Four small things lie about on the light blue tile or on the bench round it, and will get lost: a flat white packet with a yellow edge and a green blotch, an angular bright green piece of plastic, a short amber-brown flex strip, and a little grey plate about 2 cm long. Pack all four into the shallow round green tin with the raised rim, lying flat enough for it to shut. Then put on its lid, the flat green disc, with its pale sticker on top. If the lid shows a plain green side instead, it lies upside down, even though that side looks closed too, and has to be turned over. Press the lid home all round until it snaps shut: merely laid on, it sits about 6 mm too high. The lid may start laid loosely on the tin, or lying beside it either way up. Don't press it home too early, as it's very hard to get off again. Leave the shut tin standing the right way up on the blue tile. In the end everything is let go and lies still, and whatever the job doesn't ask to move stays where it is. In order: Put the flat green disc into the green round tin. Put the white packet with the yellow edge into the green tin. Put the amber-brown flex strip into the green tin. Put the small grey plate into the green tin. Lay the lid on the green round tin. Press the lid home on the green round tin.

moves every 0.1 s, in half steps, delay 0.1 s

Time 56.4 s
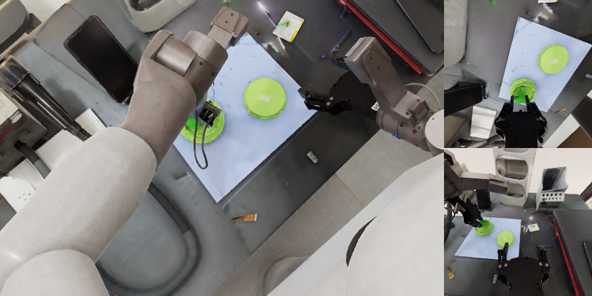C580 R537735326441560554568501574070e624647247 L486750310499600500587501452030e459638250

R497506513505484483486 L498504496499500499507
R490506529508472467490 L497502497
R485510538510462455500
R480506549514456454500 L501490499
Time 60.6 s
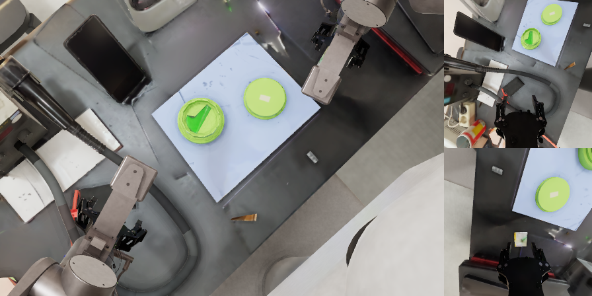C580 R549754340500600500413500550056e614643319 L457734268503591542588518456069e424621189

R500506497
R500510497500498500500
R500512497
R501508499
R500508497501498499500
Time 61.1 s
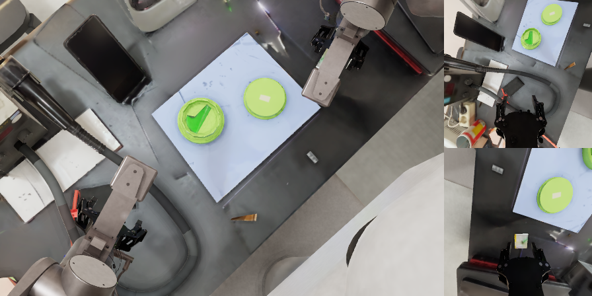C580 R549756340500600500413500549056e613643319 L457734268503591542588518456069e424621189

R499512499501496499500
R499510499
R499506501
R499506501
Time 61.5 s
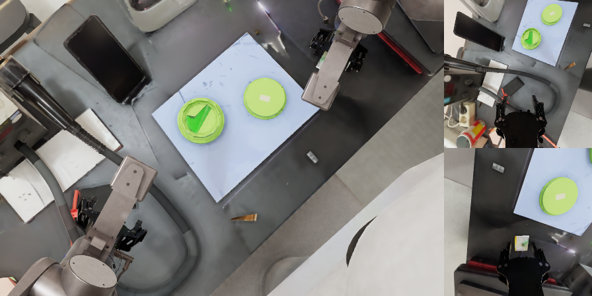C580 R549758340501600501412500548056e612644319 L457734268503591542588518456069e424621189

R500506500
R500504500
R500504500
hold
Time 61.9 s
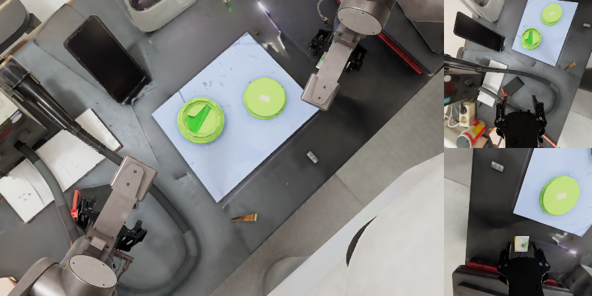C580 R549759340501600501412500548056e612645319 L457734268503591542588518456069e424621189

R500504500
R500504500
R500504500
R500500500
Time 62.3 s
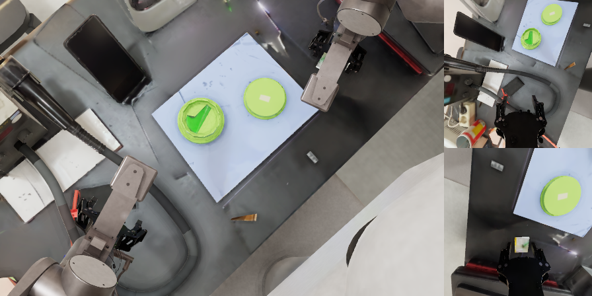C580 R549759340501600501412500547056e611645318 L457734268503591542588518456069e424621189

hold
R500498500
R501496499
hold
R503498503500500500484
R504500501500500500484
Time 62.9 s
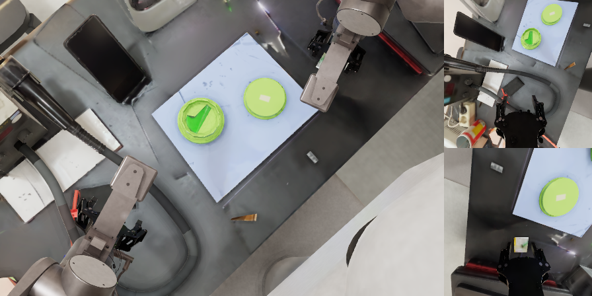C580 R549759339500600501412500547053e611645318 L457734268503591542588518456069e424621189

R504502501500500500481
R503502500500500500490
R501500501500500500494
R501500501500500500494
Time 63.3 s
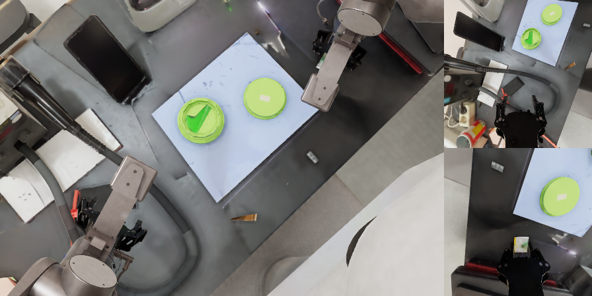C580 R549759340500600501412500547037e612645319 L457734268503591542588518456069e424621189

R500500500500500500495
R500500500500500500505
hold
R499480499497500500500
R494460498496500502500
R459446485492500506500
R429442469486502509500
R398458458485502511500
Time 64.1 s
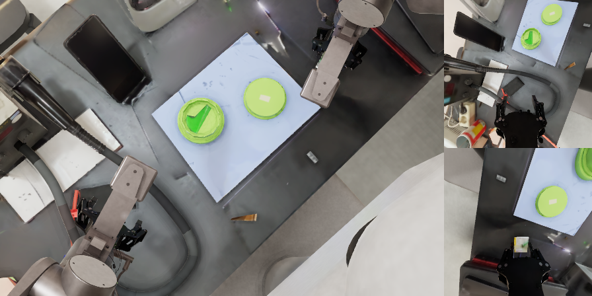C580 R546752336499600495412501548037e612643320 L457734268503591542588518456069e424621189

R385478454486500509500
R381488448486500509500
R382488446485500511500
R385488446485500511500
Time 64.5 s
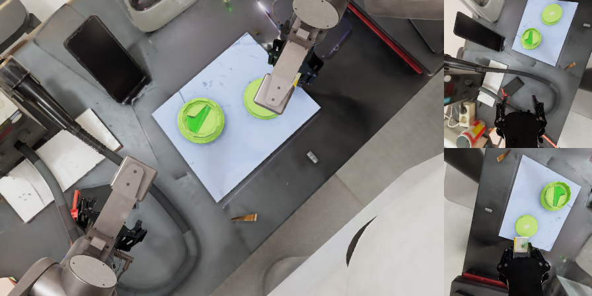C580 R522747326491598484413500549037e600650319 L457734268503591542588518456069e424621189

R386488447486500509500
R385486446485500508500e415516502
R383486445485500508500e411510504
R397492459489500509500
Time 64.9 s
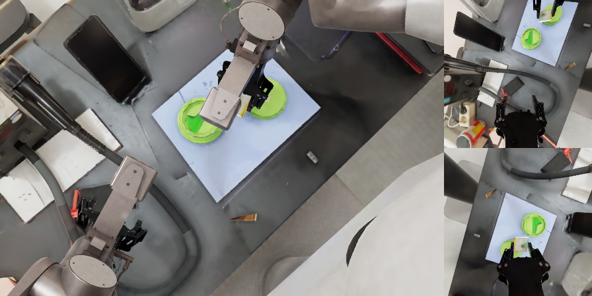C580 R500745315486595473413501549037e586655318 L457734268503591542588518456069e424621189

R410498463489500509500
R451508477492500503500
R478512491495500503500
R494510500
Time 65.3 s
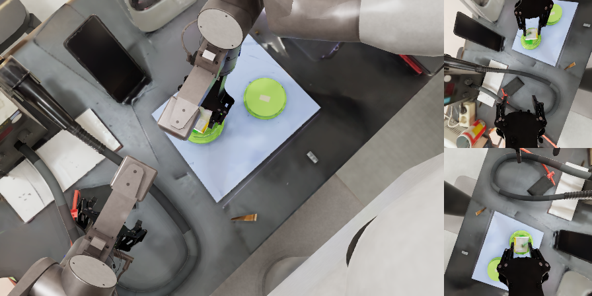C580 R489746310482593468413501549037e576656317 L457734268503591542588518456069e424621189

Re495494509
R494498498e496492510
hold
R500498503
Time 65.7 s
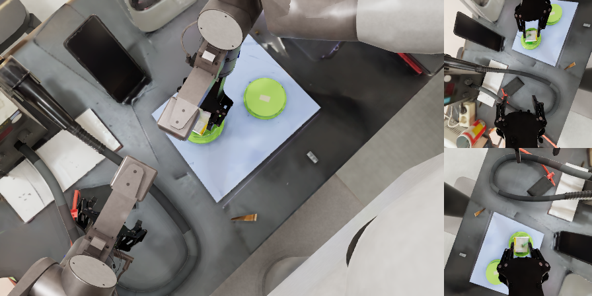C580 R489747309482593467413500549037e575655317 L457734268503591542588518456069e424621189

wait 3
R499504501
R497510503
R497514500
R497512497
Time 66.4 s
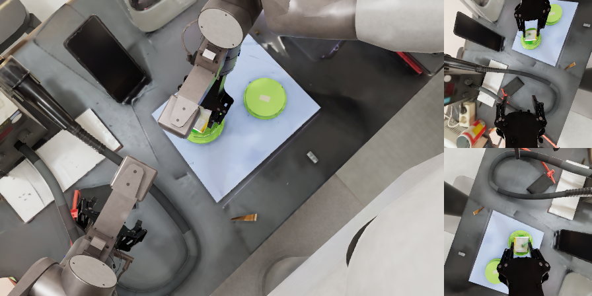C580 R489748310482593467413500550037e575655317 L457734268503591542588518456069e424621189

R499508499
R500504500
R502500507e498490514 L518504500497508503460
R506500514e501488517 L537510501493516507460
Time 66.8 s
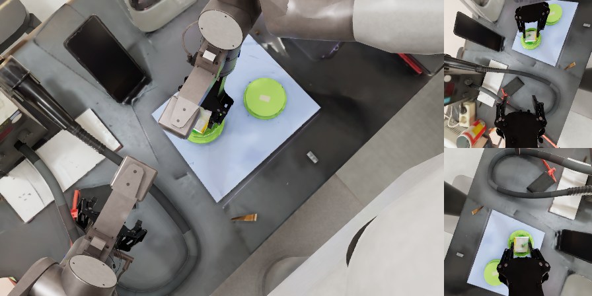C580 R489749310481592466413500549037e574655317 L457735268502591541587518454059e424622191

R508500518 L577518501487532512468
R503500508 L606526501481544515487
R500500500500500500514 L625528504478550513500
R500500497500500500506 L622530504478550513500
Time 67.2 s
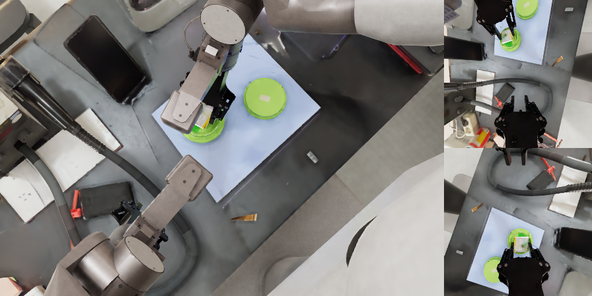C580 R490749312482593467413500549040e574654319 L475739268502596528570519431027e427627206

R500500497 L618530503478550513500e550544619
L618530503477550511500
R500490500 L619530501476550508500
R500480500 L615530506479552505500
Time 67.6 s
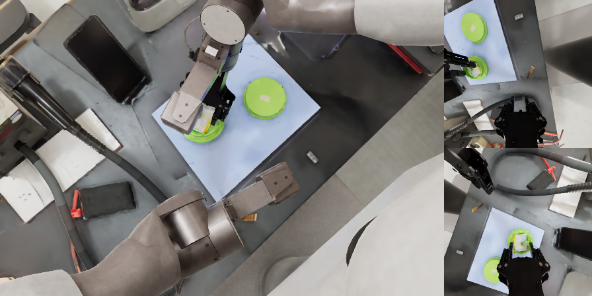C580 R490749312482593467413500549044e575654319 L495745267502599513544511411027e436634227

R509468505509500502526e532484521 L578538508485542505500
R515460513517502507526e555482525 L547544510489532506500
R559462536523502513518 L516538503493518505500
R597468551525504514500 L504526504497510503500
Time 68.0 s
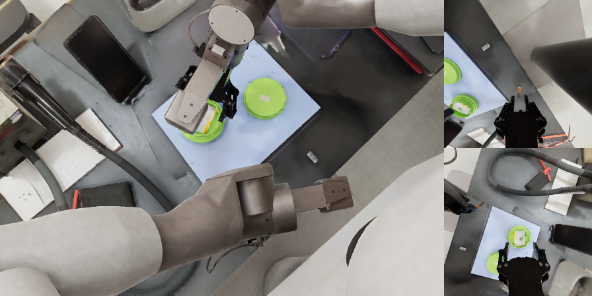C580 R493741315476594477414490550068e586649323 L511753268501600501518501402027e450636245

R624476562525506511500 L496514499e502516489
R621472559525504511500 L501504499e496518480
R621472562526504510500 L504500496
R621472562526504510500
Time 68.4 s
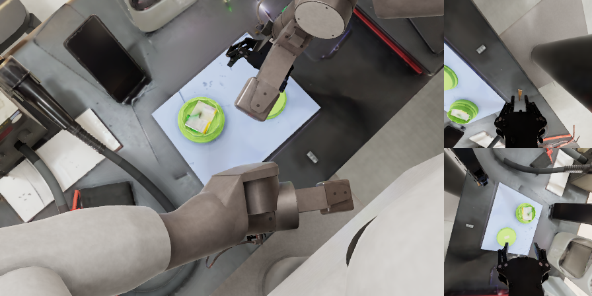C580 R513736327467594494417475550069e608640325 L510755268499600500516500401027e452637245

R624474562525504511500
R625474561525504511500
R614482553522504509500 Le495512485
R600488544520504507500 Le493512483
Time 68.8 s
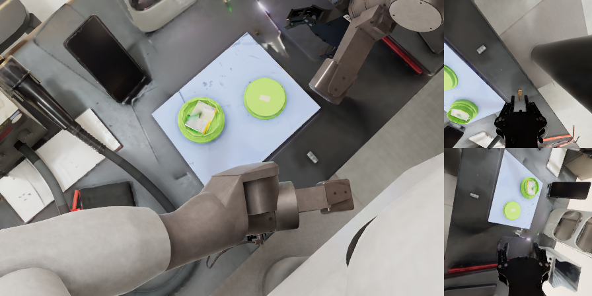C580 R538730342457589514423456546069e627621324 L510755269499600501516501401027e452638244

R561504525513504503500 L503500497
R531520504507502501500 L501500501
R505514497
R502508494
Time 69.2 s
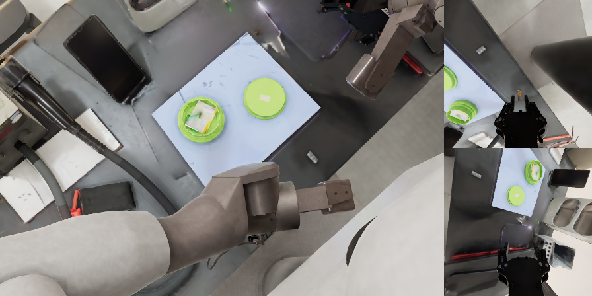C580 R545731345455587521425450544069e631615323 L511755268500600500516500401027e452639243

hold
hold
hold
hold
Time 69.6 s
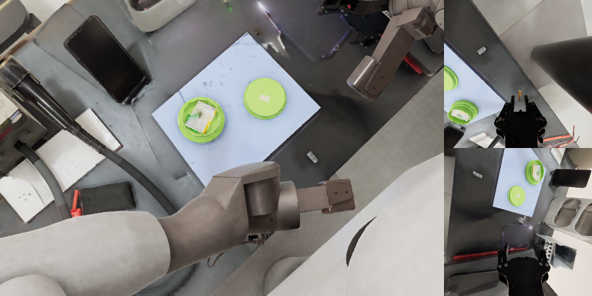C580 R545731345455587521425450544069e631615323 L511755268500600500516500401027e452639243

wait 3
L499506499
L498512496
L500512497
L500514494
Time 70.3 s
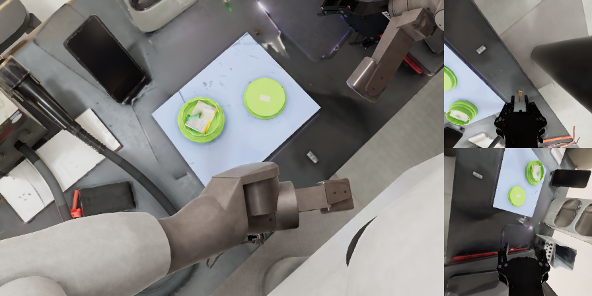C580 R545731345455587521425450544069e631615323 L510756268500600500517500401027e452640242

L498516496e500514484
L501512496e500514484
L502508494
L501506499
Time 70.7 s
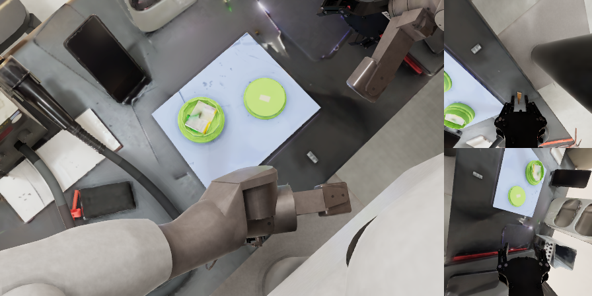C580 R545731345455587521425450544069e631615323 L510758267499600500516500401027e452642240

L500506500
L501506501
L503504500
L503504500e499510489
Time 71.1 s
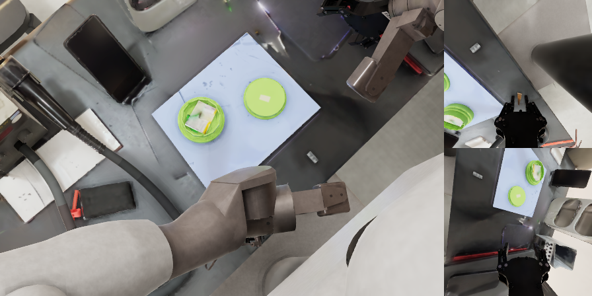C580 R545731345455587521425450544069e631615323 L509759267499600500517500401027e453643240

L500500500
L500500500
hold
hold
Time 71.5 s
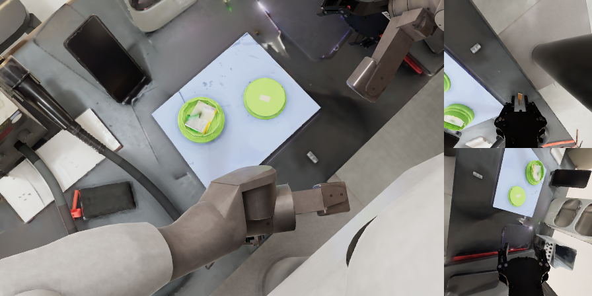C580 R545731345455587521425450544069e631615323 L510759268499600500516500401026e452644239

L500502500500502500490
L500504500500502500490
L500504500500500500489
L500502500501500501494
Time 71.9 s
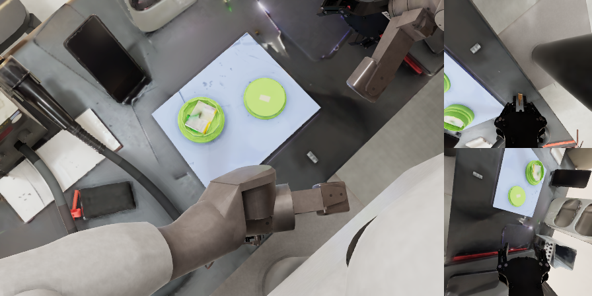C580 R545731345455587521425450544069e631615323 L509760268499600500516500401015e453644239

L501502499500500500493
L501502499500502500495
hold
hold
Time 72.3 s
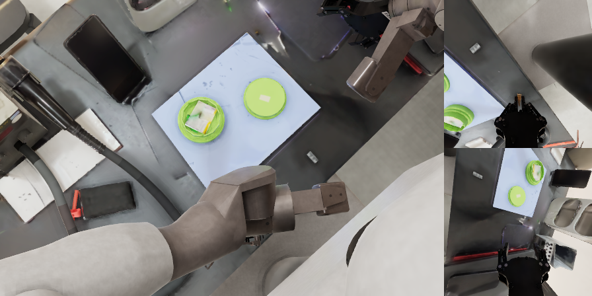C580 R545731345455587521425450544069e631615323 L509760268499600500516501401009e453644239

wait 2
L500478500
L500456500
L483440541
L468434581
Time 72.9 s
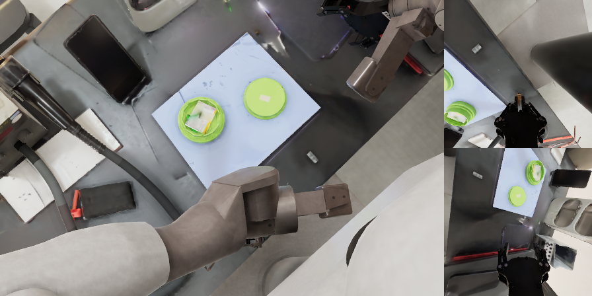C580 R545731345455587521425450544069e631615323 L509755267499600499515499401009e451641240

L451454622
L446476634
L437488637
L439488638e530488532
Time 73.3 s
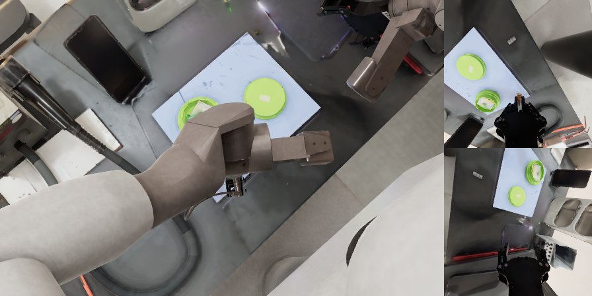C580 R545731345455587521425450544069e631615323 L501748288500600499515499401009e451632248

L448492622e535504523
L456498603501494499500
L479510556
L490516526
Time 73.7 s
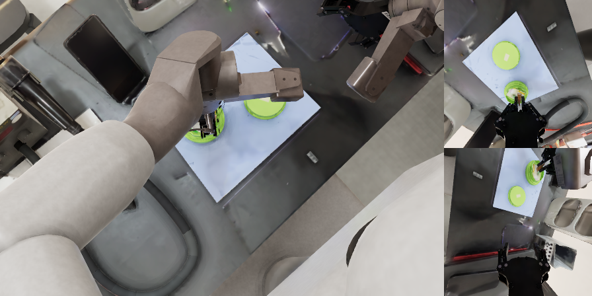C580 R545731345455587521425450544069e631615323 L491747310500600500516500401009e457631253

L504514501
L503506497e504514493
Le501510493
L504502498
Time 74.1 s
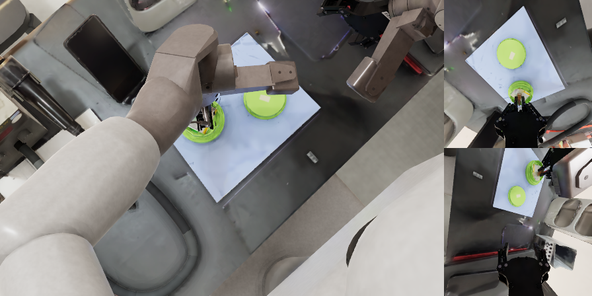C580 R545731345455587521425450544069e631615323 L490749312499600501516501401009e460633254

hold
hold
hold
hold
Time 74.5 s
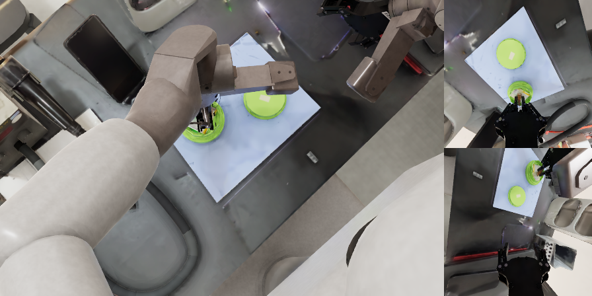C580 R545731345455587521425450544069e630615323 L491749312500600500516500401009e460634253

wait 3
R497508479497504495469 L499506501
R495516458491508489469 L497512503
R482528409482514484479 L499514504
R479536382477520477500 L497514503
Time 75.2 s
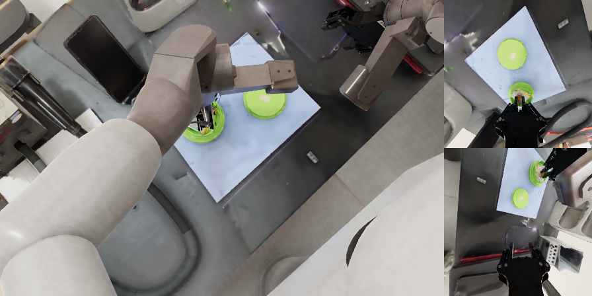C580 R546734340462590520424457549041e629619322 L490751312500600500517500401009e461634253

R469540360473520476500 L497510500
R468540364476522476500 L499504499e502516489
R468540364479522476500 L501502499499502501508e499516489
R468540364480522474500 L505502497499498499508
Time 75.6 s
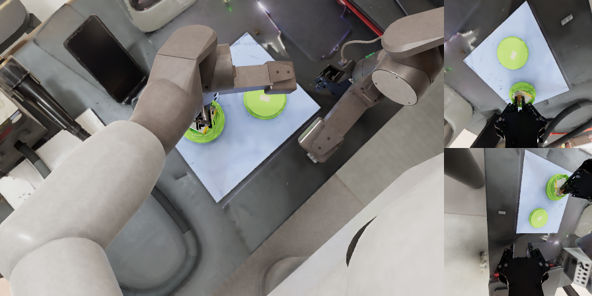C580 R542744311485599509429483569039e620637318 L490752313499600500516500401010e462636253

R474546391483520477500 L501500499500500500506
R475550419486516482500e442572457 L500500500
R489540461492510488500e465544467 L497490500
R495528482497504495500 L494480500
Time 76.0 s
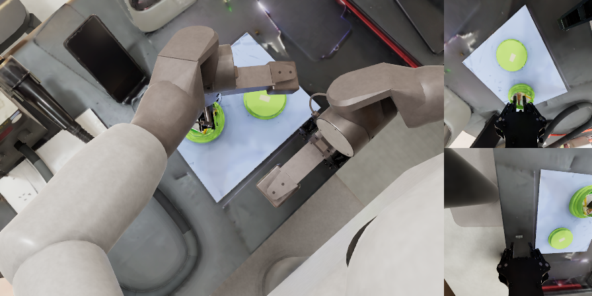C580 R539752295499600501436499577039e611650312 L491752312500600500516500401016e461637252

R500514500 L493466496507500498540e457496476
L490458491513500498540e437498460
L470460455517498496540
L452464428521500497523
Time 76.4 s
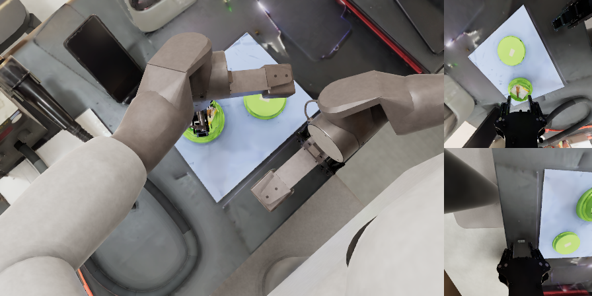C580 R539754294501600500437500577039e609653310 L488746310500600506516506401052e452636246

L434466409521500497512
L435466407521502497500
Re505504488 L435468405520502499500
Re506504487 L435468402518500498500
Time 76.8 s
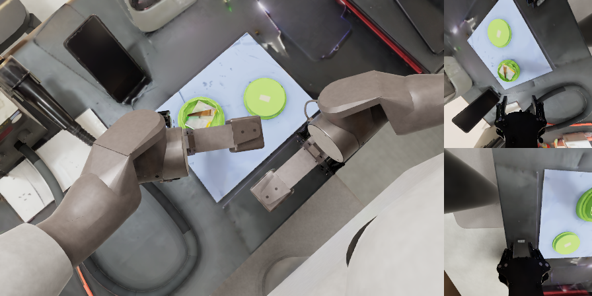C580 R538754295500600501436500577039e609653310 L476739294501598522516521404069e433631224

L438468405518500498500
L434468406520500499500
L441476416518500498500e485464366
L447486424515498498500e499470381
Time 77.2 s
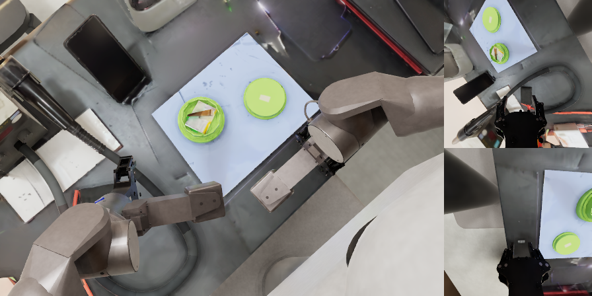C580 R539754294500600500437500577039e609653309 L463733276502593536515535408069e424624199

L473502455511498499500
L490514481
L502512494
Re504504490 L500506497
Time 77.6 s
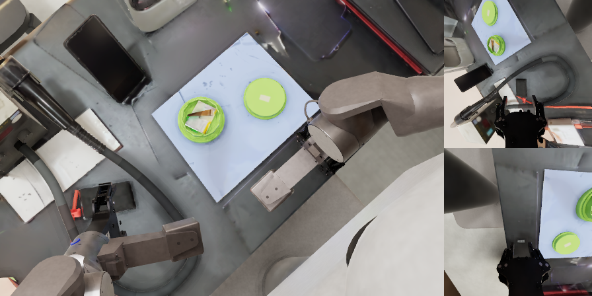C580 R539754294500600500437500577039e609653309 L457733269502591542517541410069e424621186

Re504504490
hold
hold
hold
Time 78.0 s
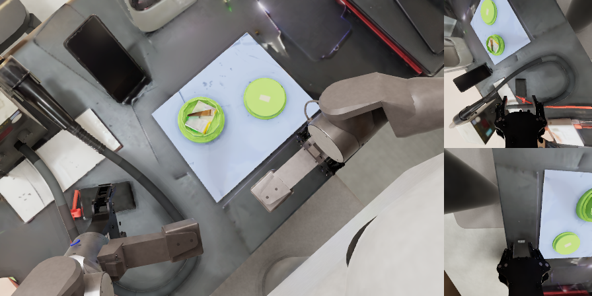C580 R539754294500600500437500577039e610654308 L457734268502591542517541410069e424621186

hold
hold
hold
hold
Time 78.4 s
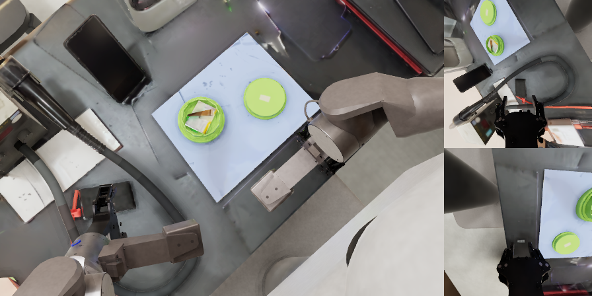C580 R539754294500600500437500577039e610654308 L457734268502591542516541410069e424621186

R501504501
R500508503500496500500
R500508503
R500510503500494500500
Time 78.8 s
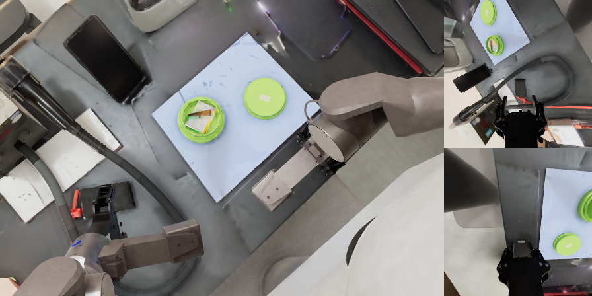C580 R539755295501600500436500577039e610654307 L457734268502591542516541410069e424621186

R500510503500494500500
R502510504
R499508501
R499508501
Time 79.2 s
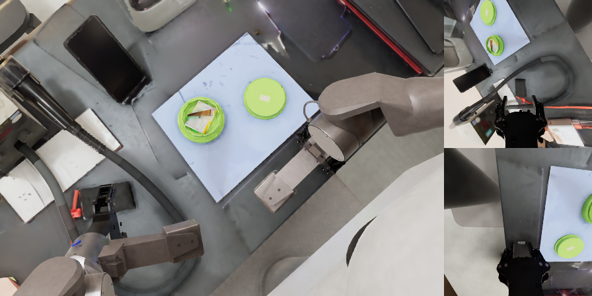C580 R539757295501600500434501575039e609654308 L457734268502591542516541410069e424621186

R497506500
R499506501
R497504500
R500504500e504504490
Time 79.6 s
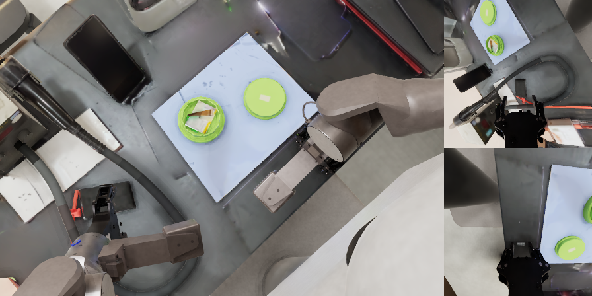C580 R539759295501600500433500575039e609655307 L457734268502591542516541410069e424621186

R500504500e505504488
R501504499
R501504499
R500504500
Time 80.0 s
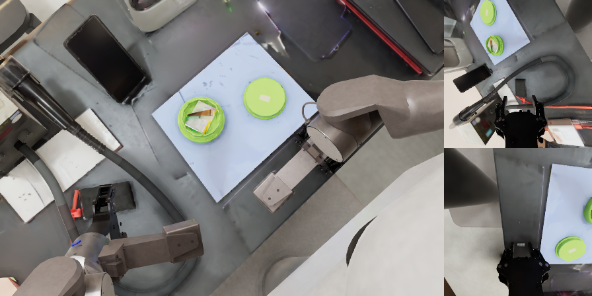C580 R539759295501600500433500575039e609655306 L457734268502591542516541410069e424621186

R500500500
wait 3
R500502500500500500485
R500504500500500500485
R500504500500500500482
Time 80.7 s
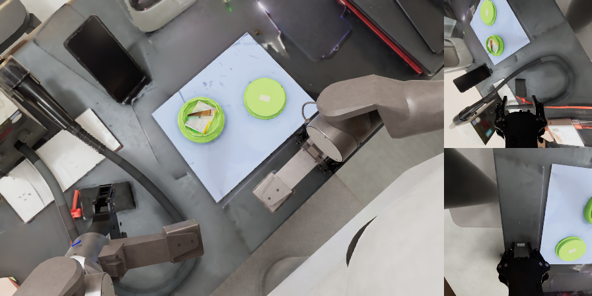C580 R539759295501600500434500575030e609655306 L457734268502591542516541410069e424621186

R500502500500500500489
R500502500500500500494
R500500500500500500495
R500500500500500500495
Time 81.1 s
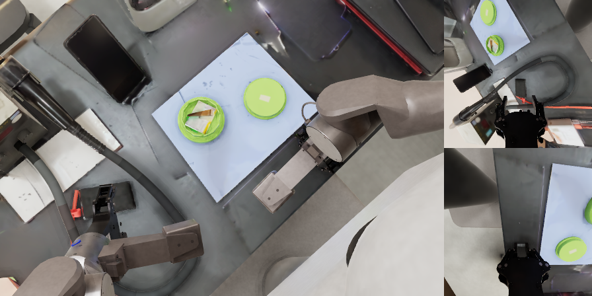C580 R539760295501600500433500575020e609655306 L457734268502591542516541410069e424621186

R500500500500500500495
R499482501500500500505
R499462501
R468444512
R436436524
R399454536
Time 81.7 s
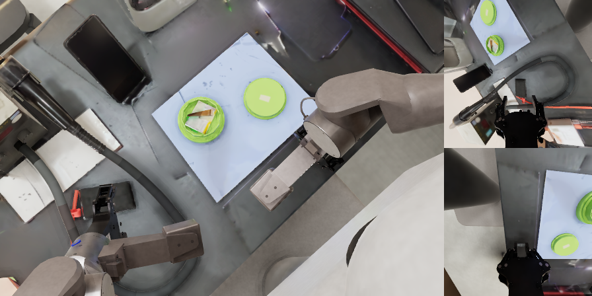C580 R536752296502600499434502575020e607655308 L457734268502591542516541410069e424621186

R382476537
R379488540
R379490540
R381490541
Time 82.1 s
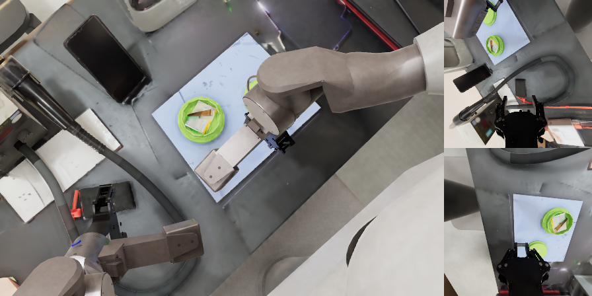C580 R515748302501600499434501575020e590657312 L457734268502591542516541410069e424621186

R380488538
R396494533
R411500528
R450508517
